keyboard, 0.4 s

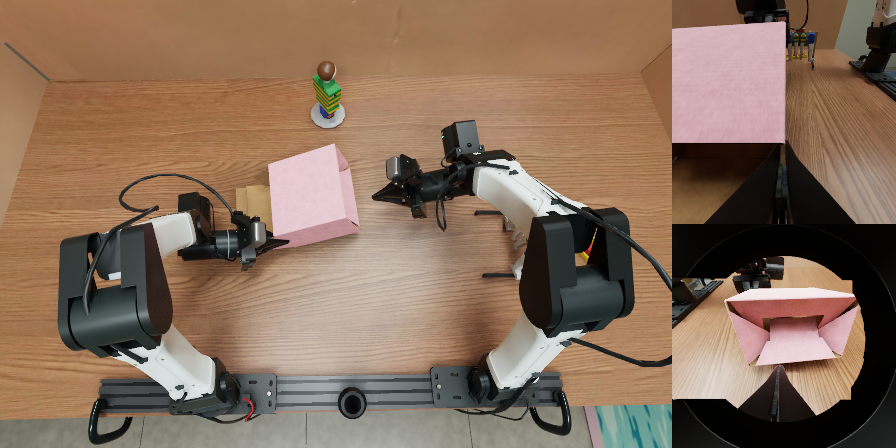R 84 675 308, -90 43 -1, -1 1 100, 0. L -110 722 230, 95 29 15, 15 2 -99, 3. Camera 784, 0 94 35, 100 0 0

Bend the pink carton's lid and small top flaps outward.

L> f2 s2 k1 x3
